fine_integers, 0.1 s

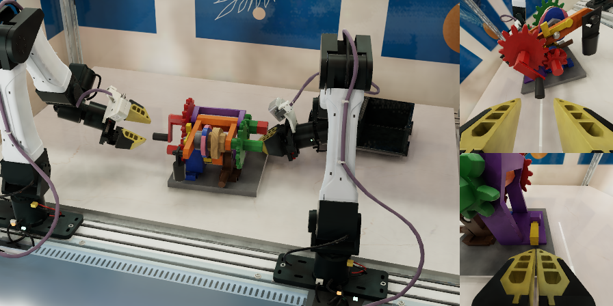R 373 -87 40, -6 94 -33, 100 7 1, 0. L 277 168 90, 27 -90 -35, -87 -7 -49, 45. Camera -816 -344 756, 82 23 -52, 27 -96 0
37348,-8734,4019,-13898,-14930,-9976,0,27731,16798,9024,13885,-18202,14894,4473

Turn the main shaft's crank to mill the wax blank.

37314,-8289,4005,-13952,-14949,-9923,0,27796,16200,8728,13945,-18144,14780,4504
